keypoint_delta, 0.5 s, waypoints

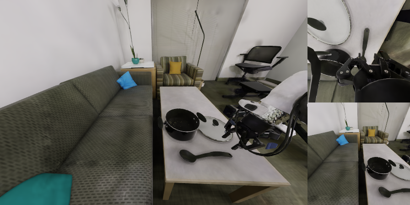R 363 395 247, -35 94 -2, 6 1 -100, 56. Camera 526, -1 54 84, 100 1 0

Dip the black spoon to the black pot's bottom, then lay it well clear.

R500496500502501493501499502
